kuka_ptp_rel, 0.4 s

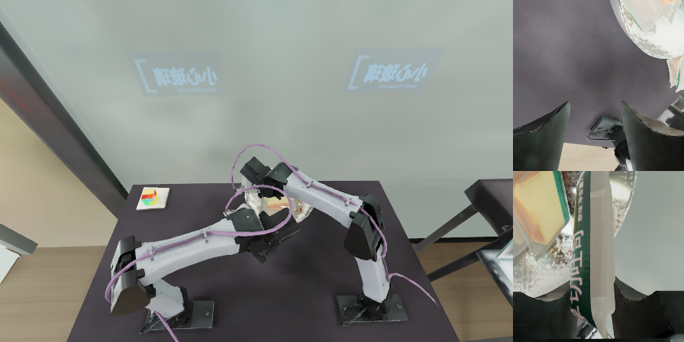R joints 50 119 112 -62 37 -43, 380 -47 202, 65 -16 -75, 75 -2 66, 29. L joints -69 85 78 -65 -22 -108, 154 10 193, 46 -12 -88, 59 -70 40, 61. Camera -127 66 863, 66 -2 -75, -3 -100 0

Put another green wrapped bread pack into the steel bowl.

R: PTP_REL {A1 -0.41, A2 1.87, A3 -6.37, A4 9.29, A5 0.01, A6 -1.17}
R: GRIP(51.8)
L: GRIP(62.7)
